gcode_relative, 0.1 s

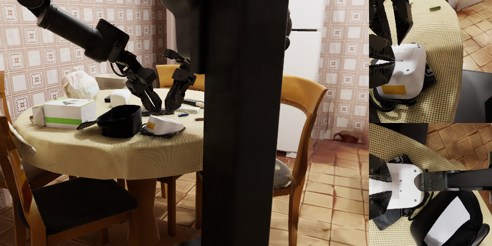R 178 30 88, -7 50 -87, 99 16 1, 16. L 163 87 95, 11 -54 -83, -12 82 -56, 2. Camera -1059 612 435, 85 -45 -28, -46 -89 0

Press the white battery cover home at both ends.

T1 G91 G1 X2.0 Y-9.5 Z4.0 A0.0 B-0.2 C0.3 S57.6
T2 G91 G1 X-1.1 Y4.6 Z11.6 A0.1 B0.2 C-0.1 S28.9
